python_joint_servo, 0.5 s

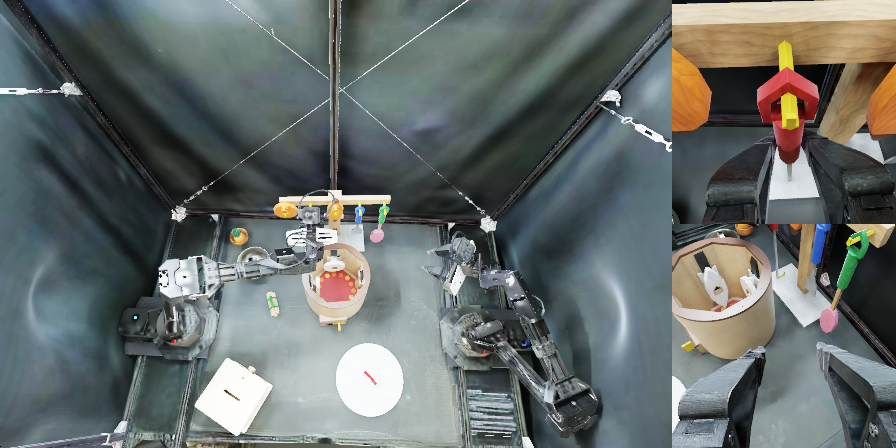R joints -68 -55 45 -138 -56 130, 156 -271 313, 40 76 -51, 89 -46 1, 38. L joints 18 18 -2 62 68 -99, 312 65 214, 85 4 -53, 6 -100 1, 17. Camera -204 -17 1252, 44 0 -90, 3 -100 1
right.servo_j([-1.191, -0.965, 0.791, -2.403, -0.980, 2.273])
right.gripper.move(0.038)
left.servo_j([0.316, 0.322, -0.033, 1.077, 1.194, -1.723])
left.gripper.move(0.017)

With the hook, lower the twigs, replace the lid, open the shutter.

right.servo_j([-1.176, -0.951, 0.796, -2.393, -0.975, 2.290])
left.servo_j([0.305, 0.300, -0.061, 1.068, 1.224, -1.703])
left.gripper.move(0.000)
